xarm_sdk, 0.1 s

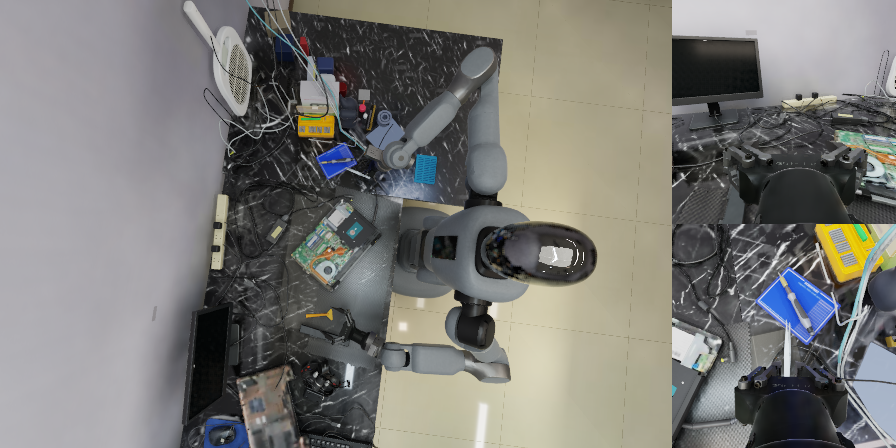R 341 -298 70, 31 -2 -95, -22 -97 -5, 21. L 420 329 130, 92 -28 -27, -29 -96 0, 102. Camera 415 42 1419, 1 -7 -100, -99 -14 0
right.set_servo_cartesian([340.7, -298.3, 69.5, -176.8, -17.7, -14.0])
right.set_gripper_position(175)
left.set_servo_cartesian([419.8, 329.0, 129.5, 179.7, -74.1, -16.3])
left.set_gripper_position(850)

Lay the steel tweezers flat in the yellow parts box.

right.set_servo_cartesian([330.0, -298.5, 64.3, -174.5, -19.6, -14.7])
